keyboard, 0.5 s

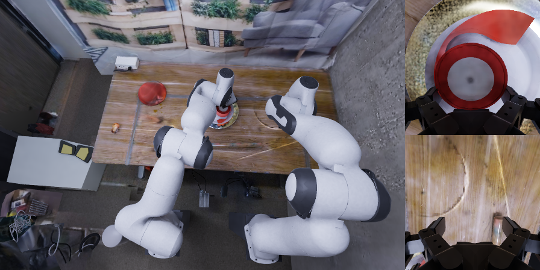R 395 975 448, 0 100 -1, 6 -1 -100, 85. L 110 1130 610, 0 100 0, -88 0 -48, 85. Camera 1163, 0 94 35, 100 1 0

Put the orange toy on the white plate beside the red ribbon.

R> x1 L> a20 r58 q1
